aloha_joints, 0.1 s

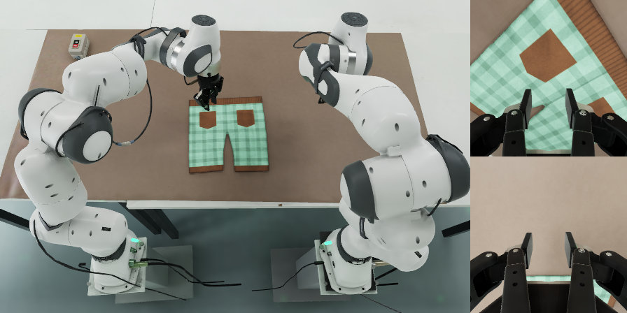R joints -50 -18 57 -130 18 119 83, 479 -310 151, -1 2 -100, -100 -8 1, 39. L joints -12 16 -27 -107 2 113 -90, 478 81 97, -17 0 -99, 80 -59 -14, 40. Camera -195 -14 1123, 41 0 -91, 1 -100 0
[-0.205, 0.280, -0.479, -1.859, 0.041, 1.974, -1.578, 0.45, -0.867, -0.309, 0.987, -2.272, 0.321, 2.076, 1.442, 0.45]

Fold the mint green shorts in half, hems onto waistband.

[-0.215, 0.256, -0.506, -1.894, 0.063, 2.011, -1.469, 0.45, -0.826, -0.431, 0.865, -2.329, 0.366, 2.021, 1.332, 0.45]
